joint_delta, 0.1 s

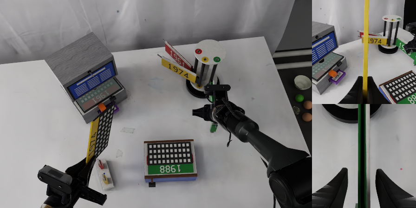R joints 17 103 -61 -24 29 44, 407 -223 90, 49 -7 -87, -15 -99 -1, 33. L joints -31 35 -31 4 18 -4, 212 161 300, 82 -48 -29, -51 -86 -4, 4. Camera 3 7 944, 47 -3 -88, -11 -99 -2

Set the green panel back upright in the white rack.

R509439489544565455501 L500500500500500500496
